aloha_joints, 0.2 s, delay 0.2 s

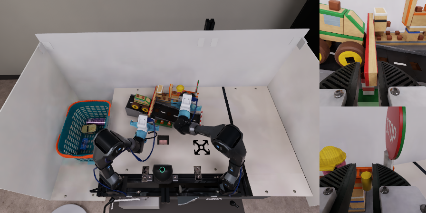R joints 46 106 -58 77 -63 -46, 442 -112 175, 96 -24 -18, -24 -97 1, 23. L joints -41 99 -21 -31 -60 9, 362 120 88, 94 -21 -26, -22 -97 -1, 23. Camera -196 35 1006, 56 2 -83, 0 -100 -2
[-0.716, 1.731, -0.373, -0.534, -1.046, 0.162, 0.24, 0.811, 1.850, -1.008, 1.344, -1.096, -0.803, 0.24]

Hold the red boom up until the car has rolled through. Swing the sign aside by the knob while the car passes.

[-0.717, 1.731, -0.373, -0.531, -1.046, 0.162, 0.14, 0.807, 1.847, -1.004, 1.338, -1.091, -0.800, 0.13]
